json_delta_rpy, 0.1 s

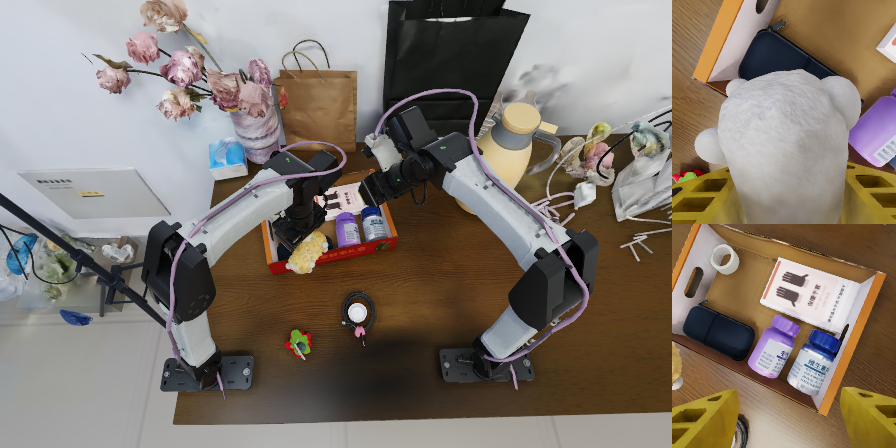R 339 -82 233, 33 41 -85, 58 -80 -15, 57. L 270 92 156, 6 6 -100, 71 -70 -1, 41. Camera -133 6 919, 49 1 -87, -3 -100 -2

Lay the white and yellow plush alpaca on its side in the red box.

{"right": {"position": {"x": -1.8, "y": -17.7, "z": 6.3}, "rotation": {"roll": 0.7, "pitch": 0.5, "yaw": -5.7}, "grip": 0.72}, "left": {"position": {"x": 23.0, "y": -0.3, "z": 1.3}, "rotation": {"roll": 0.6, "pitch": -1.2, "yaw": -6.1}, "grip": 0.40}}
